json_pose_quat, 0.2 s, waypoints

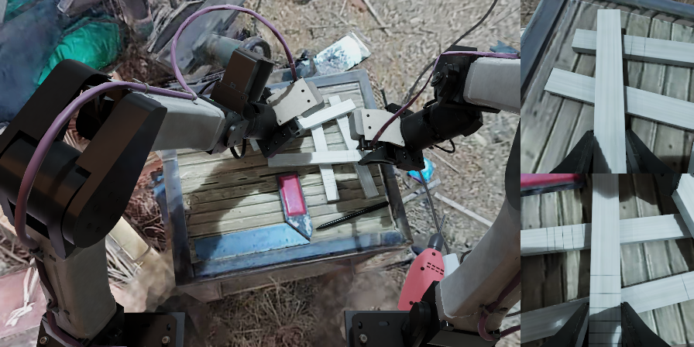R 297 -177 24, 0 60 -80, 100 4 3, 20. L 355 -59 22, 29 -63 -72, -91 -41 0, 20. Camera 2 -2 698, 36 1 -93, -1 -100 -1
{"right": {"position": [0.297, -0.177, 0.024], "rotation": [0.221, -0.653, -0.686, -0.230], "gripper": 0.020}, "left": {"position": [0.355, -0.059, 0.022], "rotation": [0.201, 0.780, -0.502, 0.314], "gripper": 0.020}}

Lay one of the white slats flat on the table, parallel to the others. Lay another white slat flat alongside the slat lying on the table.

{"right": {"position": [0.297, -0.239, 0.034], "rotation": [0.220, -0.699, -0.631, -0.254], "gripper": 0.000}, "left": {"position": [0.359, -0.052, 0.066], "rotation": [0.140, 0.849, -0.363, 0.358], "gripper": 0.000}}
